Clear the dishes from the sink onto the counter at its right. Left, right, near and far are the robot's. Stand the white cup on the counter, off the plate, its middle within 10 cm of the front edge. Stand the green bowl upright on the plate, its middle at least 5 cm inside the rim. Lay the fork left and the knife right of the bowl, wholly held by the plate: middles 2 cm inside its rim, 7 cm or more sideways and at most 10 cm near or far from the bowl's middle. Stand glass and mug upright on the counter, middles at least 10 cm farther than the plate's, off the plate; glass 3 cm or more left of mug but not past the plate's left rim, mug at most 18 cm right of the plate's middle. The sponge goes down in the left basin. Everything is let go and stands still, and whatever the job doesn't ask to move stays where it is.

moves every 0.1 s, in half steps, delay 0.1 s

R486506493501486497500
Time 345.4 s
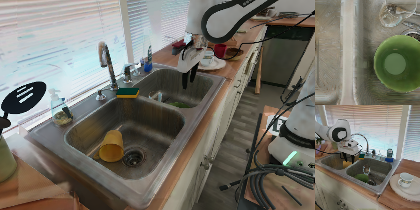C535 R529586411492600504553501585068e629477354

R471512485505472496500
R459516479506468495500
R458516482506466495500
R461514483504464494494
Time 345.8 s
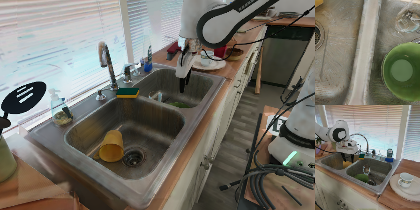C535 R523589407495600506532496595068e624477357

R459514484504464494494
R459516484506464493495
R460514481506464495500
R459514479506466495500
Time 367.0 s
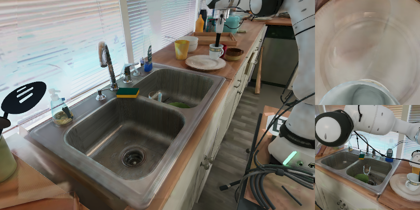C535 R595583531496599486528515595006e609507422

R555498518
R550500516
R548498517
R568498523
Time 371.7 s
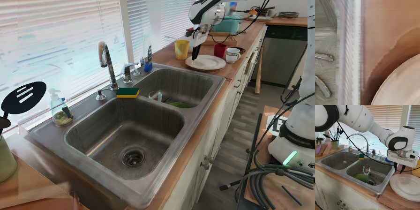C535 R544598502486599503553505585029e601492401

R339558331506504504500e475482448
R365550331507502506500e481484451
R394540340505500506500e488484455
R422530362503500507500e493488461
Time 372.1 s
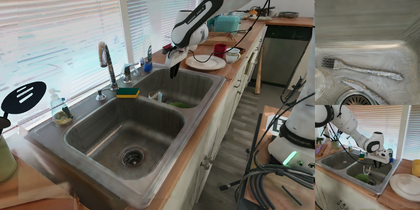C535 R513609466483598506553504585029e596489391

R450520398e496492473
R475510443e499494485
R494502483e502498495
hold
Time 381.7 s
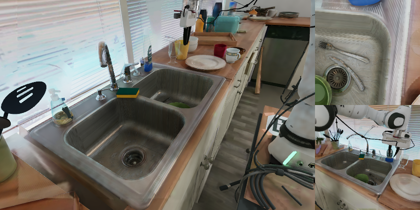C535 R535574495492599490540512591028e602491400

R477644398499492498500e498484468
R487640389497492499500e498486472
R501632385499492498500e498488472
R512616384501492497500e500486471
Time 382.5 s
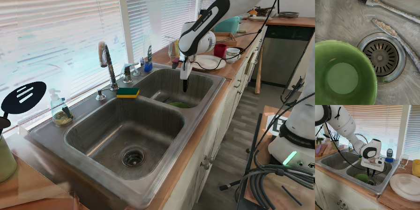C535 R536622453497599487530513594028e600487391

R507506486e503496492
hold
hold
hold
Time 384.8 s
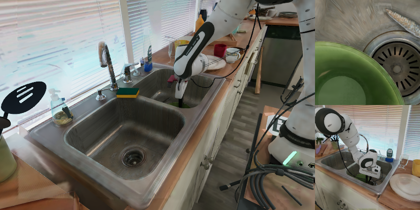C535 R529644451497599487529513595008e589498400

R497500499500500500493
R497500499500500500493
R498468501
R501436502500502500493
R512402512500508500493
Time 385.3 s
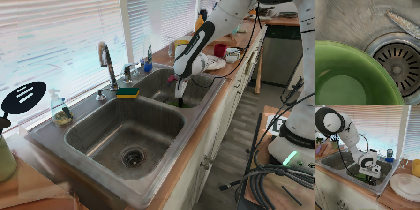C535 R528639451496599488529513595008e591495398

R523394520500514500493
R533406533499520498493
R538416539499524498493
R543422548500530500493
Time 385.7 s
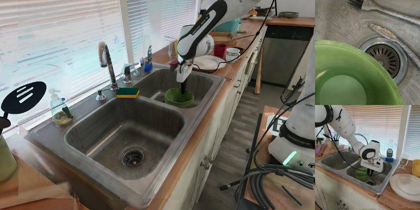C535 R534618457495599488542513590008e600487391

R547422553500532500493
R547424553498532501493
R544424552498532501493
R544426552500532500493
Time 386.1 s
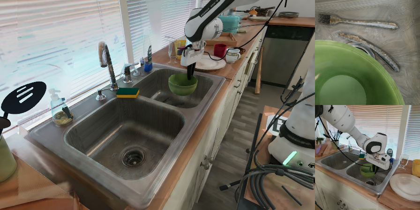C535 R544603469491599490563513576008e607484388

R546426551499532498493
R547424553499532498493
R547424553498534501493
R539434546500528500493
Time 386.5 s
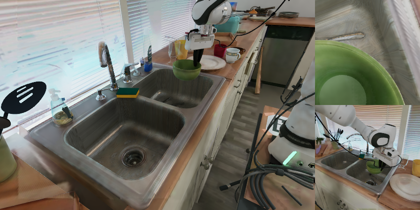C535 R554588480490599492580513558008e612482386

R530446535500522500493
R512474516499510498493
R504492505
hold
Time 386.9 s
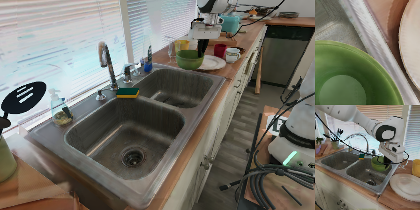C535 R558581484489599493586513550008e614481386

hold
R499496503
hold
hold
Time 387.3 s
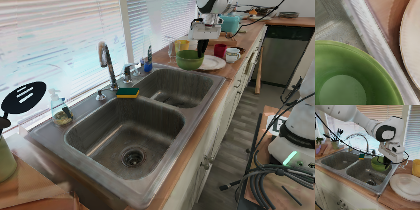C535 R558581485489599493585513550008e614482387

hold
R512500521500508500493e498504510
R543506573502526499493e494514538
R587516634501546497493e496532575
R626528669500558500493e506548606
R638532663498560501493e523554606
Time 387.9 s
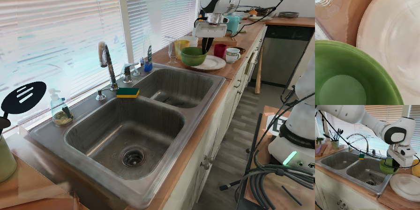C535 R575584508489599498597511522008e615486397

R623526626499550503493e536548585
R579514573499532503493e528532551
R524504524501512502493e510512517
R491498500
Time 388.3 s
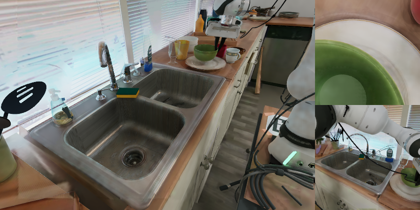C535 R595588526487599500599513496008e619494411

R488496497
hold
R504502500
hold
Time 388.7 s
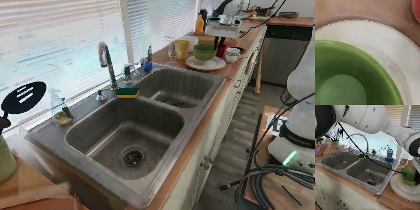C535 R594588526487599500599513496008e619494410

hold
hold
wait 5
R500516500
R500530500
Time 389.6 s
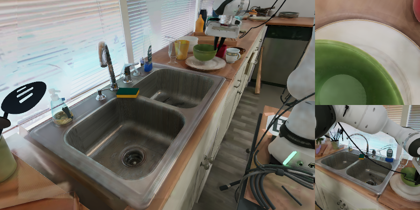C535 R593589525487599500599513496008e619494411

R499534503
R499524503
R499510503
R498506501
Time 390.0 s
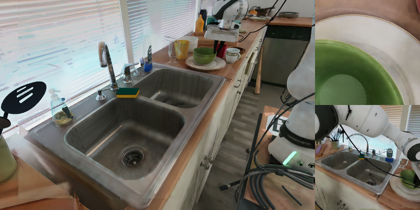C535 R593593526487599501599513496008e619495412

R498506501500500500522
R500506500500500500522
R500506500497500499516
R500504500
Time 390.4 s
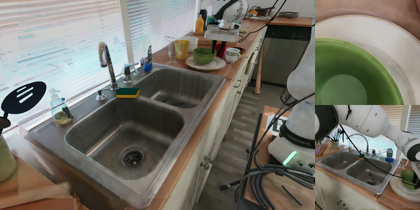C535 R593594525487599500599513496029e619495412

hold
hold
hold
R504470498500498500500
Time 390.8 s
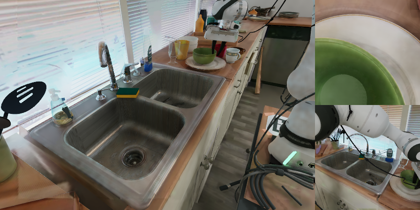C535 R593593526487599500599513496029e619494411

R508436498
R498430477504484498500
R486452456505470497500
R470490446505464497500
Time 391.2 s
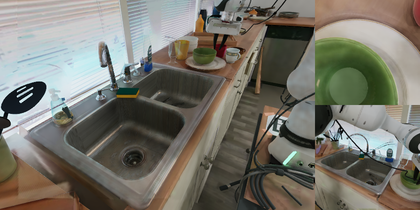C535 R592582522488599501599512508029e620491406

R472498449507464497500
R476496449507464497500
R474494446508464498500
R474496448508464498500
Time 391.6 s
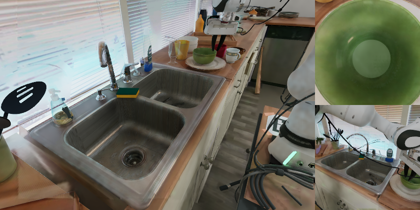C535 R586581511490599502593509536029e619486397

R474496450507464497500
R474496448507464497500
R472494449506464499500
R476496449506464499500
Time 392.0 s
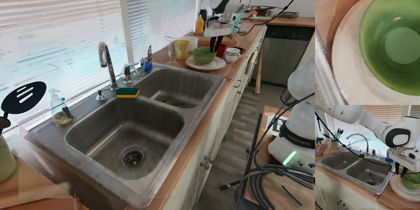C535 R580580501491599505580505560029e619482389

R475498452505466497500
R484498470504480498500
R488496475504482498500
R491498476504480500500
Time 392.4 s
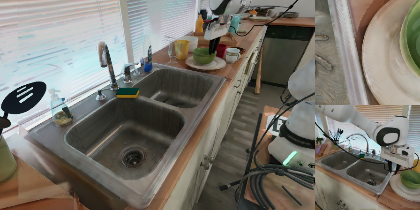C535 R576580494491599506567502574029e620480382

R484498470504480500500
R486498476504486500500
R493496486502490499500
R496500486502490499500
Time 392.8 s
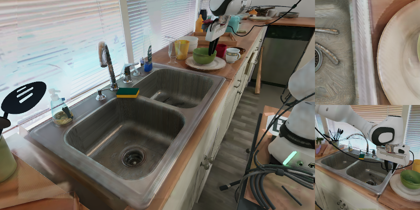C535 R573579489491599507558499582029e620479378

R493498486502490499500
R493498486502490499500
R494498487502490499500
R494498487503490501500
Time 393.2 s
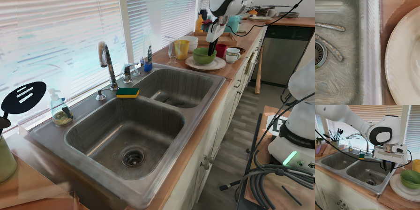C535 R572579486491599507552498586029e620478376

R496498491
R499498494
hold
hold
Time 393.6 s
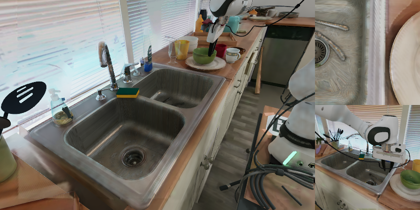C535 R571579485491599508550498587029e620478376

hold
R492506502500496500500e496502506
R468520508502482499500e491506522
R434544515506462499500e479512545
R403566519508446498500e466520564
R385584514510436498500e453528573
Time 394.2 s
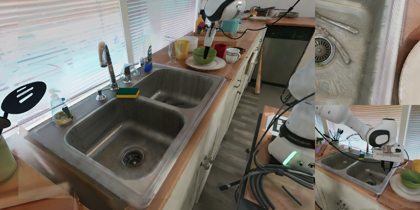C535 R559587487489599509525494597029e616481383

R373592507512430497500e439536573
R367602499514426496500e428544567
R368608487515424495500e421552557
R374608477517426494500e417554545
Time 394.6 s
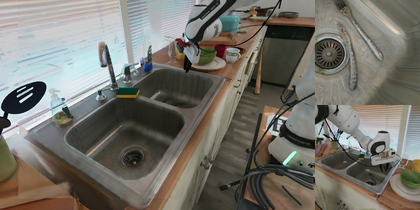C535 R531608485486598512469485594029e603489395

R388598469515432495500e422554532
R410584467514442496500e434548520
R434562473512458497500e450538510
R462536485507476497500e469522504
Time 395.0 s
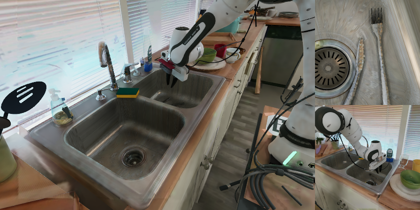C535 R511628477484598515431478569029e589498401

R488510497504490498500e489508501
R501496506
R504498503
hold
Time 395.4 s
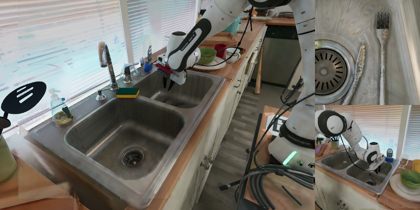C535 R510628477484597516429477567029e587500402

hold
hold
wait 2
R499526507
R496554515
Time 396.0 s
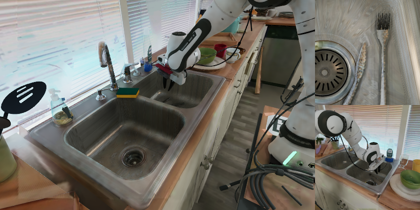C535 R510629477484597515429478567029e586502403

R492576521
R489576523
R491556518
R488554517
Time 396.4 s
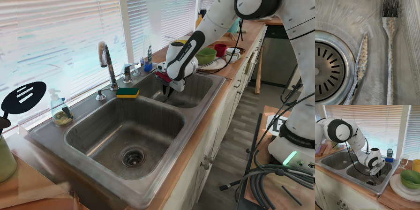C535 R509644480484598515429478567029e581511408

R489562514
R489552510
R492532506
R494508505
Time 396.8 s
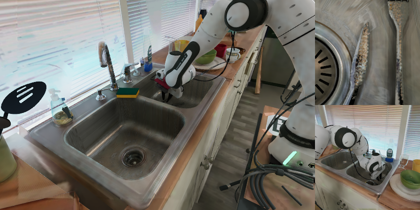C535 R507654482484597516429478567029e578518412

R495506504
R496512502
R496510502
R496506502500500500471
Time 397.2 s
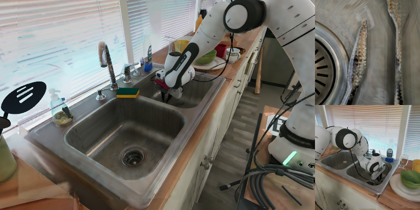C535 R507655483484597515429478567029e577519412

R498506501500500500471
R498504501500500500485
R501498497500500500489
R501498497500500500490
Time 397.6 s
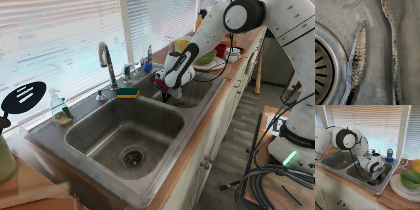C535 R507655483484597515429478567011e577519412

R501500497500500500490
R500466500
R502434499500502500492
R514400493497508499494
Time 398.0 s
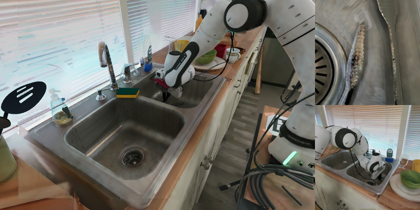C535 R507649483484597516430477567005e580515410

R526394490497514499500
R539404488497520499500
R542410487497526499500
R552412484497530499496
